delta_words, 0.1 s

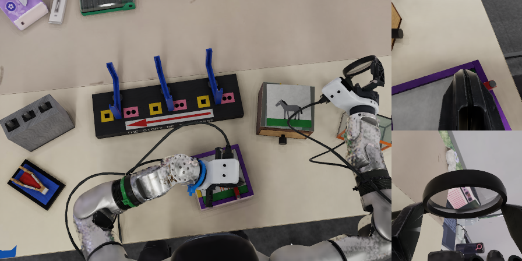R 369 802 371, 19 22 96, 40 -91 13, 75. L 97 862 131, 82 58 -6, -6 -2 -100, 0. Camera 958, 0 96 28, 100 0 0

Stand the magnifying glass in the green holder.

R right 0 close 40 L right 4 up 2 away 3 tipaway 1
